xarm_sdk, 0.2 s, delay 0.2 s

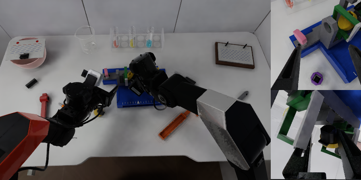R 436 10 93, 64 32 -70, -69 64 -34, 34. L 398 112 105, 82 -45 -36, -48 -88 0, 67. Camera 68 17 696, 46 -1 -89, -1 -100 0
right.set_servo_cartesian([436.0, 10.1, 93.5, -154.1, 38.6, -115.8])
right.set_gripper_position(301)
left.set_servo_cartesian([398.3, 111.9, 105.4, -179.9, -69.2, -29.0])
left.set_gripper_position(599)

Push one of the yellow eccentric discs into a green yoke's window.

right.set_servo_cartesian([429.6, 12.4, 93.3, -149.0, 41.1, -113.6])
right.set_gripper_position(237)
left.set_servo_cartesian([398.3, 111.9, 105.5, -179.9, -69.2, -29.0])
left.set_gripper_position(597)
